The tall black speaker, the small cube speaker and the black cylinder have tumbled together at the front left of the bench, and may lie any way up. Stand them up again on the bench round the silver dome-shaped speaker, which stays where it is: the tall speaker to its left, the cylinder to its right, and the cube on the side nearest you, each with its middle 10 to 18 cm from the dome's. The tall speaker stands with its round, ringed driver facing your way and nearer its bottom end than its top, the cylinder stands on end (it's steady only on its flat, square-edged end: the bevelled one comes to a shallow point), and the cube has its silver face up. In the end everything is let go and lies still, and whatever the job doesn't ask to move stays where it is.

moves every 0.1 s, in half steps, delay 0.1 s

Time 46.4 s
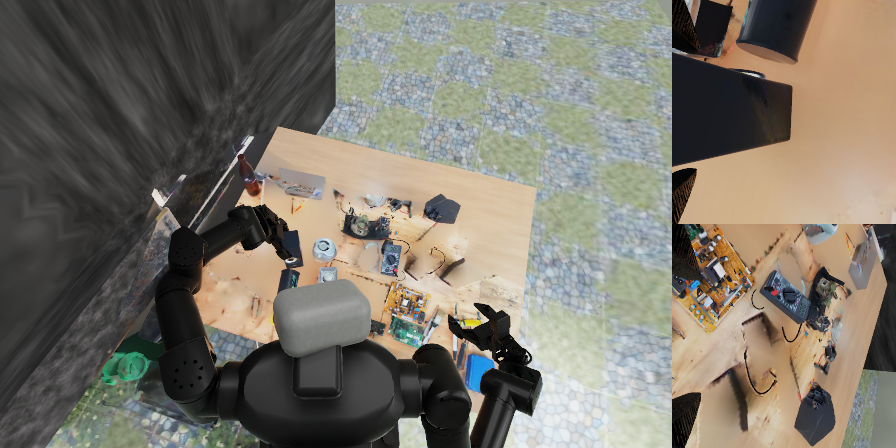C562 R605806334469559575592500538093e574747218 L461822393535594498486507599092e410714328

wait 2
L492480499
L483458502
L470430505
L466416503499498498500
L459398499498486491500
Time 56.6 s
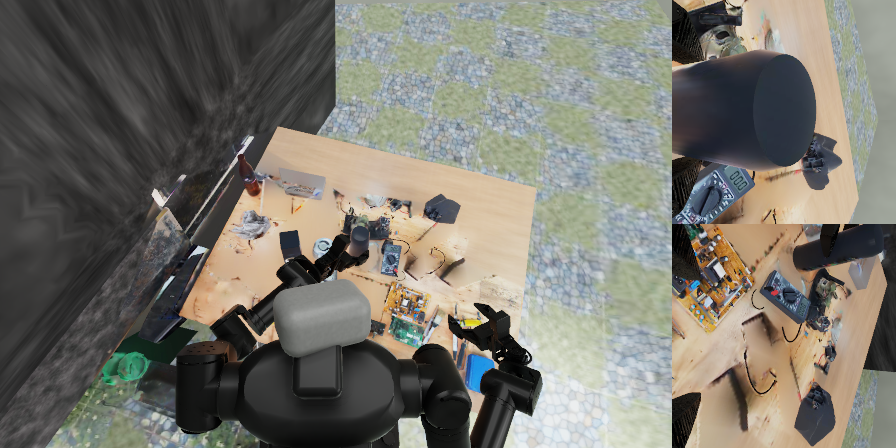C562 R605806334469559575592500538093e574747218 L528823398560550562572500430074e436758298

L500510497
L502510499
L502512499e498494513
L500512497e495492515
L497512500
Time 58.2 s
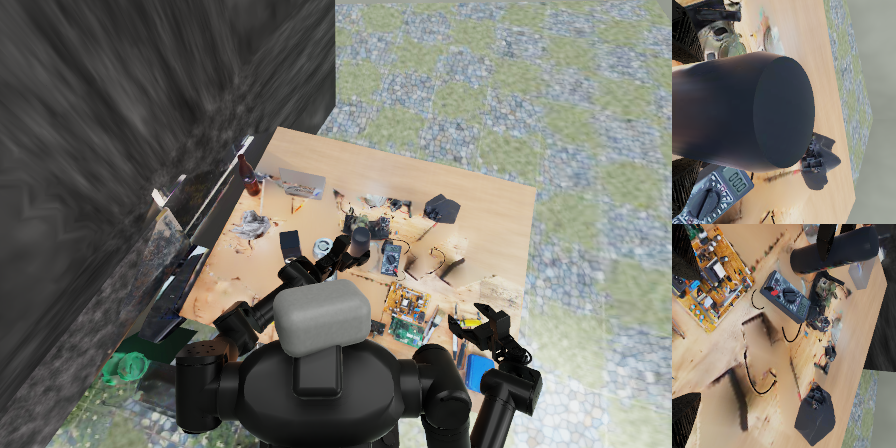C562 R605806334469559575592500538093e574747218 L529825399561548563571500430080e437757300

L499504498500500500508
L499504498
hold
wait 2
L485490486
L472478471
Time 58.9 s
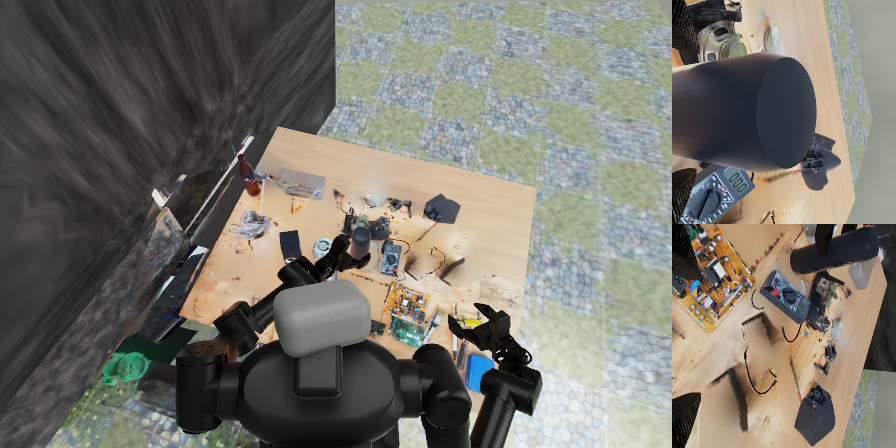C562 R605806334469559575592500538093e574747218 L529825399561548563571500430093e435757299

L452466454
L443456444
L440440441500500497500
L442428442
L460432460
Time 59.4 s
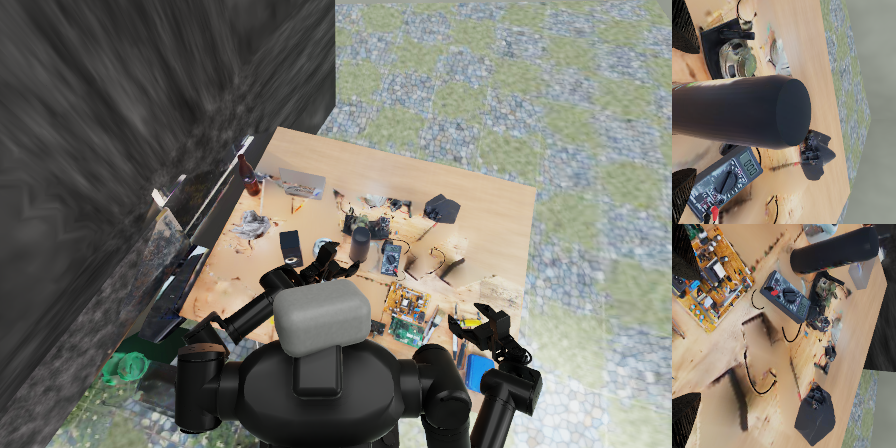C562 R605806334469559575592500538093e574747218 L516814386561548563572499430093e417758290

L479442479501500502500
L492466491
L497488500
hold
hold
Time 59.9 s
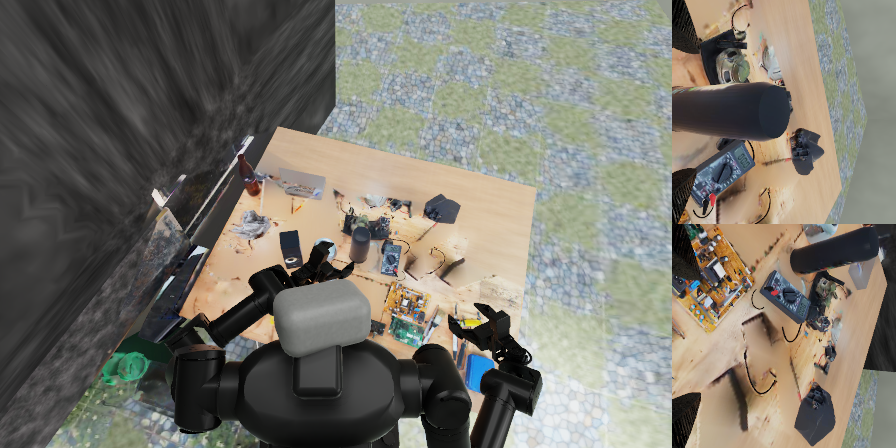C562 R605806334469559575592500538093e574747218 L512804382561548563572500430093e409756287

hold
hold
hold
hold
hold
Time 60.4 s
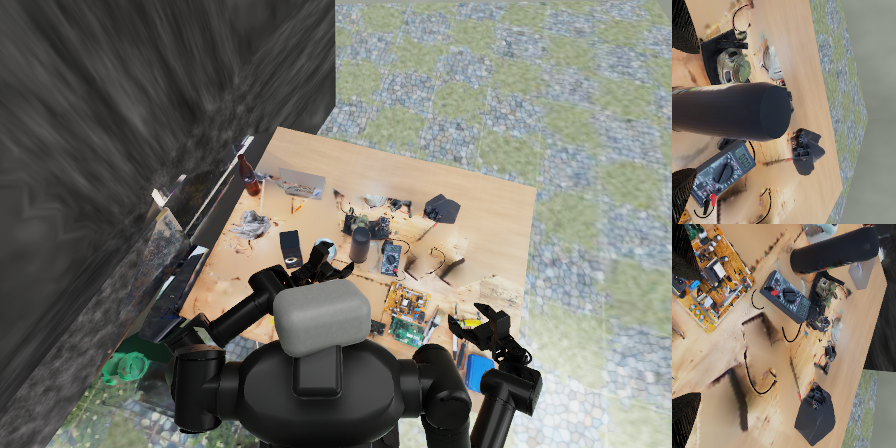C562 R605806334469559575592500538093e574747218 L512805382561548563572500430093e409756287

hold
hold
hold
hold
hold
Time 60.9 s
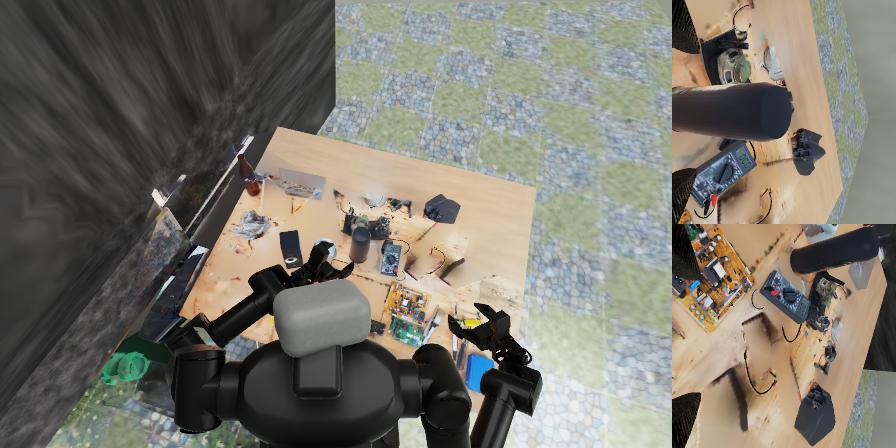C562 R605806334469559575592500538093e574747218 L512805382561548563572500430093e409756287

done
